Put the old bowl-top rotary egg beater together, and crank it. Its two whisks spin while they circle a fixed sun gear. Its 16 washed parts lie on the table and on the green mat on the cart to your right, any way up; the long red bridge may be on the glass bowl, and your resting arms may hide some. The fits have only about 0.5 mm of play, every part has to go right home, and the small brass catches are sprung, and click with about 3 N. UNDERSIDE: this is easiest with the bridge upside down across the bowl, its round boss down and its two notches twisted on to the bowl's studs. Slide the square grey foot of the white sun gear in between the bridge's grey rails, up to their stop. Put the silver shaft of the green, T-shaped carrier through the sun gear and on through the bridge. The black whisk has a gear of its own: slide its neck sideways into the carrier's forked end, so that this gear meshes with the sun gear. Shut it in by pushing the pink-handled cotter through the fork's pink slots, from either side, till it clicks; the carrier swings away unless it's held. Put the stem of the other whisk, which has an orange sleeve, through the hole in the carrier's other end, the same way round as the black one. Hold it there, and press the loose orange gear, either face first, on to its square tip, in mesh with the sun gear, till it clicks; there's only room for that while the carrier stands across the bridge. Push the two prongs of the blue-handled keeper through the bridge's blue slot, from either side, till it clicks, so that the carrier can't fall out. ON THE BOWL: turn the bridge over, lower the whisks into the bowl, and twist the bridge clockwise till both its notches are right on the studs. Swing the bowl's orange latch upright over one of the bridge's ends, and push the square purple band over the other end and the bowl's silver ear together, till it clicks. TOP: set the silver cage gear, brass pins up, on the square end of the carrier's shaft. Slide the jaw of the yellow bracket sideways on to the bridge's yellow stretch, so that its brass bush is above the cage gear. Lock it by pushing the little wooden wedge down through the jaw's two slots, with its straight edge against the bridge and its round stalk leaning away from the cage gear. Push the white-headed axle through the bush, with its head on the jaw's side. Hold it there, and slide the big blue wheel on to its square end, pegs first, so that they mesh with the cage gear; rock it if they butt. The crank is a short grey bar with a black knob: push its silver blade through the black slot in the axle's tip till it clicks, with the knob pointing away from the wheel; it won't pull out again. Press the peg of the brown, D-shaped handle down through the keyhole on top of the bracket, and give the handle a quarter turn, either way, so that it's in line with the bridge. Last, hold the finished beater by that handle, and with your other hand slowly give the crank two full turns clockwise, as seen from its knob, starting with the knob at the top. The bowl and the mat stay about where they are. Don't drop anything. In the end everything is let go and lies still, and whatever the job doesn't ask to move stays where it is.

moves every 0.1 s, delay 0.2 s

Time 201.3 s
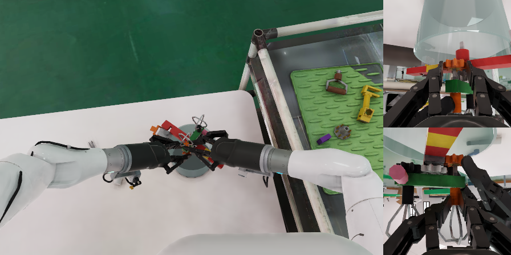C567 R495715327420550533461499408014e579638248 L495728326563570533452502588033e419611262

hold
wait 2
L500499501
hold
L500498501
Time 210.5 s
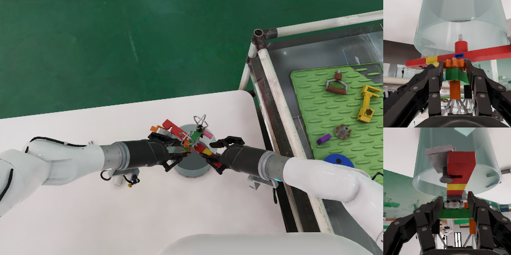C567 R509726327442571541438495421036e595627244 L494724327563570533452502588033e417607262

R496500501e498505499
R498500500e499505498
R498501498
R498502497
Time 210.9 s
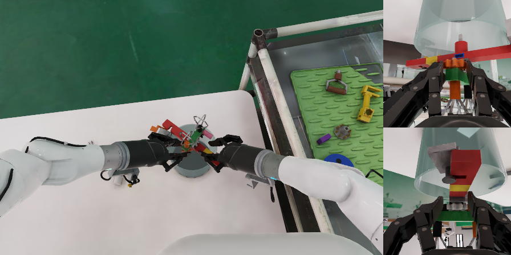C567 R508726328444571542438497422036e593627245 L494724327563570533452502588033e417607262

R498501498
R498501499
hold
hold
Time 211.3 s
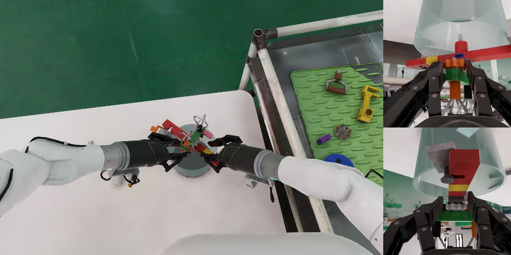C567 R508727328443571541438496422036e593627245 L494724327563570533452502588033e417607262

hold
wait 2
R498503501
R496506503
R494507503
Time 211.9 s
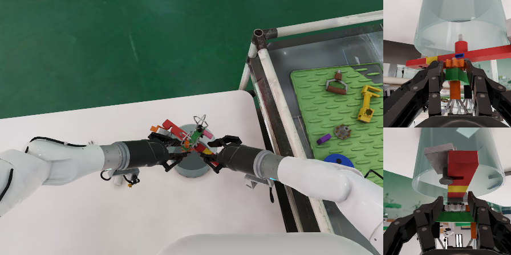C567 R508727328443571541438496422036e593628245 L494724327563570533452502588033e417607262

R493505503
R494504502
R495504502
R495505502
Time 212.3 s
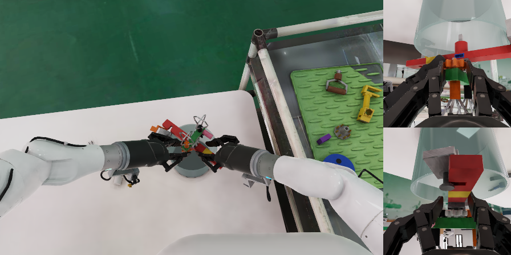C567 R506729329444571541438497422036e590630246 L494724327563570533452502588033e417607262

R495504502499501501500
R496502501
R498500500
R499500500500500500464
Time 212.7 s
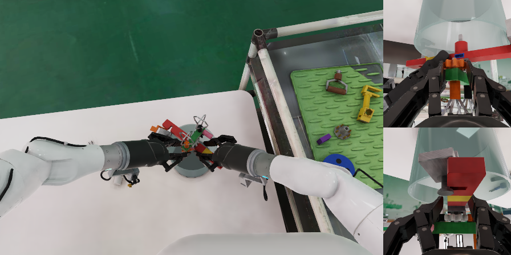C567 R504731330444571541438496422036e588631246 L494724327563570533452502588033e417607262

R500500500500500500464
R500500500500500500475
R500500500500500500475
R500500500500500500475
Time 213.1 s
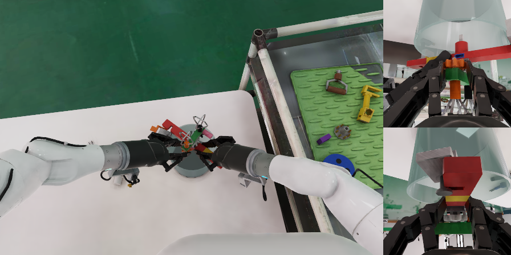C567 R504731330443571541437495422026e588631247 L494724327563570533452502588033e417607262

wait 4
L500500500499499500514
L500500500499499500512
L500499501500500500510
L501498502
L501498501
hold
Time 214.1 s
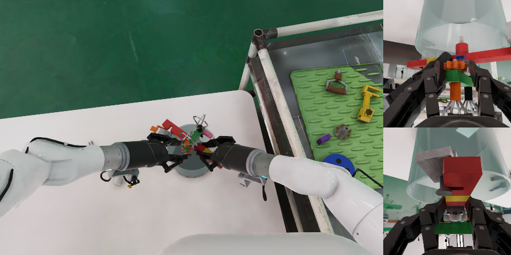C567 R504731330443571541437495422026e588631247 L494724327563571533451503587043e417607262

hold
L496494499
L492490496
L487488496
L485488497
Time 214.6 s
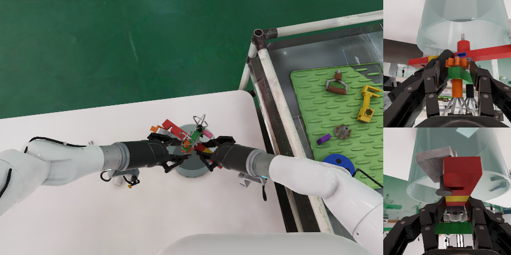C567 R504731330443571541437495422026e588631247 L494722326564570532452503588043e416606262

L490493499
L494498500
L498501499
L497501500
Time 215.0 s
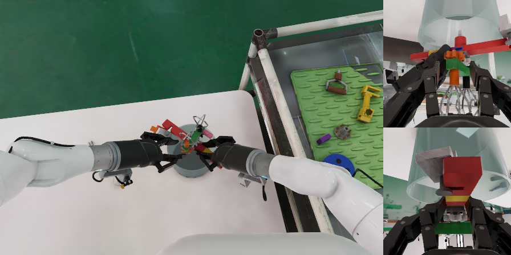C567 R504731330443571541437495422026e588631247 L490719325563570532452503587043e412602260

L497501501
L498501501
hold
hold
hold
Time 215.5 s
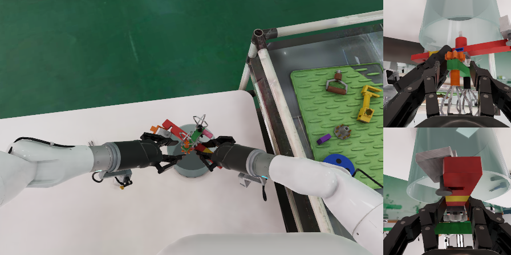C567 R504731330443571541437495422026e588631247 L490719324563570532452503587043e412602260

hold
R499500500501501500490
R499500499502502499490
R499500498502502498490
R500499498502502498490
R500499497502502499490
R500499496502503499490
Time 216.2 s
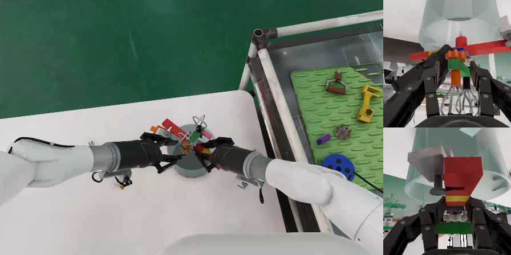C567 R503731329446571544434497425025e589628248 L490719324563570533452503587043e412602260

R500499497
R498499498502498499490
R498499499e501504498
R498499499
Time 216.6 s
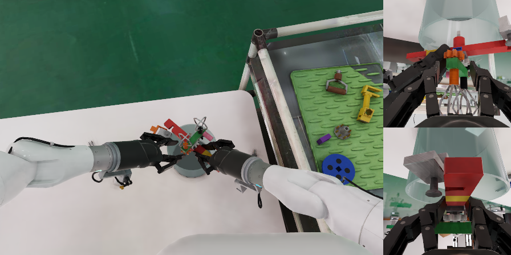C567 R504731329448571547432499426025e589624250 L490719324563570533452503587043e412602260

R498499499
R498499499
hold
hold
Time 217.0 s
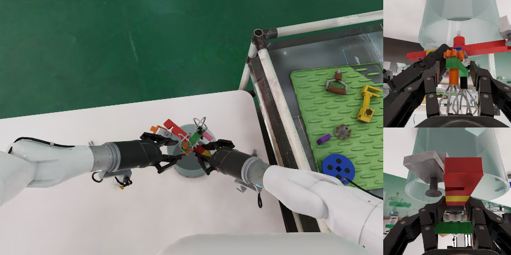C567 R504731329447571547432499426025e590625249 L490719324563570533452503587043e412602260

R499498500
R500496500
R500494500
R501493502
R503491505
R503490505
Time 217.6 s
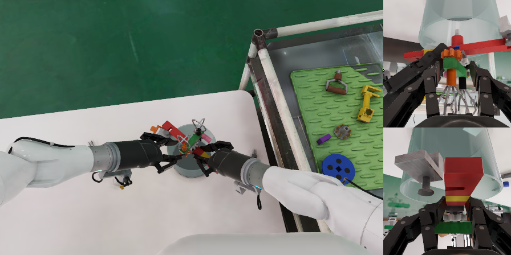C567 R503730327447571546433498426025e590624249 L490719324563570533452503587043e412602260

R502490505
R503491505
R503490504
R503491504
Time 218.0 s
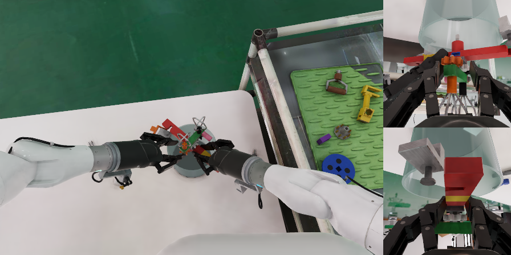C567 R503728327447571546433498426025e591622250 L490719324563570533452503587043e412602260

R502494504
R502497504
R502498503
R502498503
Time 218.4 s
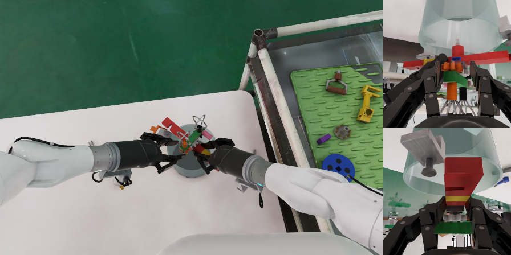C567 R503726328447571546433498426025e592620250 L490719324563570533452503587043e412602260

R502498503
R502498504
R502498503
R501498503
